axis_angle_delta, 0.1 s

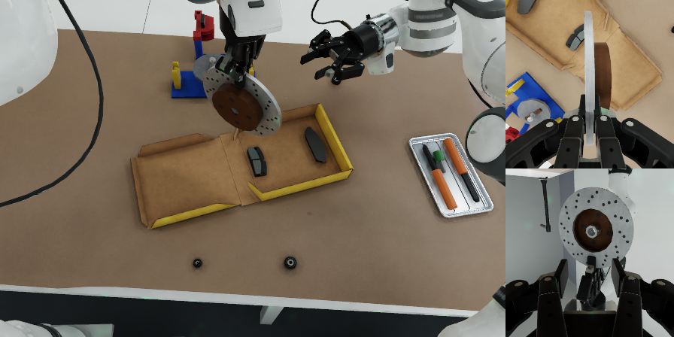R 578 -120 255, -58 81 0, -81 -58 0, 49. L 463 29 328, -1 2 -100, -88 48 1, 10. Camera -9 7 837, 49 -1 -87, 4 -100 4

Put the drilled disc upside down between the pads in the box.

right position: 0.0 0.0 0.0; rotation: -0.99 0.12 0.10 0.1; gripper: 5.0
left position: 1.4 -1.1 0.2; rotation: -0.15 -0.07 -0.99 6.7; gripper: 0.0
